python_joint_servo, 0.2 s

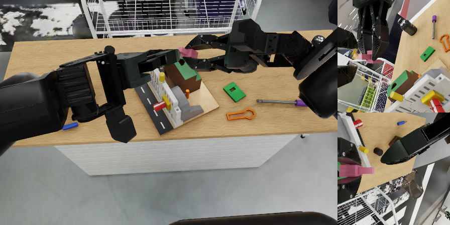R joints -47 -42 40 -116 -22 43 41, 550 -18 328, 44 75 -50, 87 -23 43, 20. L joints -53 53 -45 -120 -58 -32 -39, 522 29 365, 63 -65 -43, 43 75 -50, 28. Camera 136 55 827, 45 -2 -89, -5 -100 0
right.servo_j([-0.823, -0.741, 0.700, -2.027, -0.375, 0.753, 0.712])
right.gripper.move(0.020)
left.servo_j([-0.922, 0.917, -0.778, -2.086, -1.013, -0.564, -0.683])
left.gripper.move(0.028)

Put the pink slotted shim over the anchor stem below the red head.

right.gripper.move(0.000)
left.servo_j([-0.934, 0.881, -0.799, -2.054, -1.030, -0.570, -0.691])
